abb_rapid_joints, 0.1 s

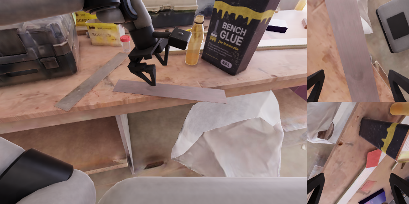R joints 0 148 12 -77 86 -71 -99, 470 -365 298, 24 25 -94, 67 66 35, 89. L joints 38 137 94 -123 66 27 -70, 434 45 80, 0 -34 -94, -91 38 -14, 89. Torso joints 429. Base. Camera 64 59 332, 70 0 -71, 0 -100 0
T_ROB_R: MoveAbsJ [-0.1,148.0,11.5,-76.7,85.8,-71.2,-99.0], vmax, fine, tool0;
T_ROB_R: g_MoveTo 89.0;
T_ROB_L: MoveAbsJ [38.1,137.1,94.2,-123.4,65.9,26.8,-70.3], vmax, fine, tool0;
T_ROB_L: g_MoveTo 89.2;
Set_torso [429.0];
Set_base [0.0,0.0,0.0];

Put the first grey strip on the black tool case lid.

T_ROB_R: MoveAbsJ [0.9,148.4,11.0,-76.7,85.8,-70.6,-99.0], vmax, fine, tool0;
T_ROB_L: MoveAbsJ [39.7,139.8,93.8,-123.2,66.7,28.2,-68.1], vmax, fine, tool0;
Set_torso [446.1];
Set_base [-0.1,0.1,0.0];
